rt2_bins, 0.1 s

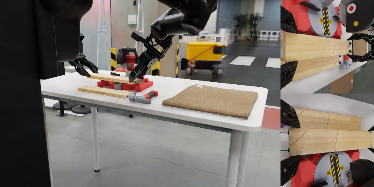R 401 -65 62, 2 57 -82, 100 -3 0, 61. L 407 180 64, -2 -82 -58, -100 2 1, 61. Camera -664 -673 349, 85 46 -27, 47 -88 0

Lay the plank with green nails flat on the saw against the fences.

0 137 127 128 128 129 130 200 135 126 128 128 127 130 200
